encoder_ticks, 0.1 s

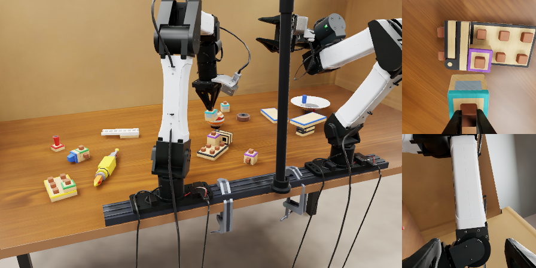R joints 7 59 30 85 -75 -20, 171 -62 387, 3 98 22, 27 -22 94, 51. L joints -33 105 91 -72 4 103, 287 44 145, 1 -10 -100, -68 73 -7, 13. Camera -722 420 517, 87 -30 -40, -33 -95 -1
2129,2723,2389,3015,1199,1816,51,1676,3243,3080,1225,2092,3214,13

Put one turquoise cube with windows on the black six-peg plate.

2129,2723,2389,3015,1199,1816,51,1672,3258,3082,1208,2044,3267,1
